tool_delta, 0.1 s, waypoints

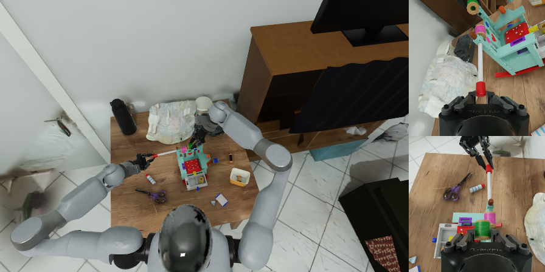R -54 1129 618, -48 87 -14, -27 0 96, 30. L -263 1182 581, 45 61 65, 21 63 -75, 19. Camera 1403, 1 86 52, 100 -2 0

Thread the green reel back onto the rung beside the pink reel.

R499509501500500500470 L500500500500500500481
